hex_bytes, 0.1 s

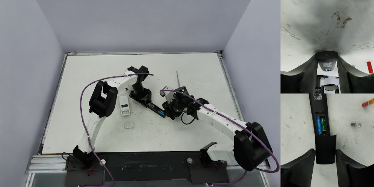R 154 875 421, -42 81 41, 69 0 72, 38. L 27 937 510, 20 97 -13, 61 -2 79, 40. Camera 950, -1 85 52, 100 2 0

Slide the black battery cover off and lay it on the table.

79E83B7C378E7F28A8A488008008007FC80A801BA3
